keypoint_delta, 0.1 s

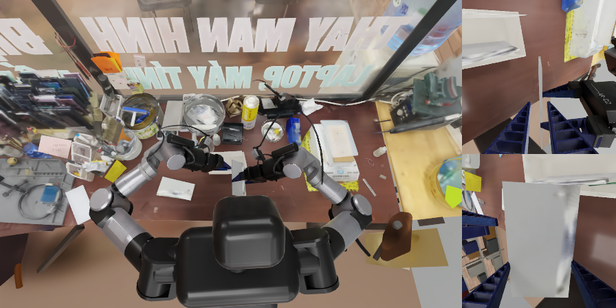R 39 1092 233, -70 71 -4, 71 70 5, 79. L -15 1057 282, 71 71 4, 71 -71 4, 24. Camera 1262, 0 95 31, 100 0 0

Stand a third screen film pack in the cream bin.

R500500500529529502472471498 L504504502504496500498503500
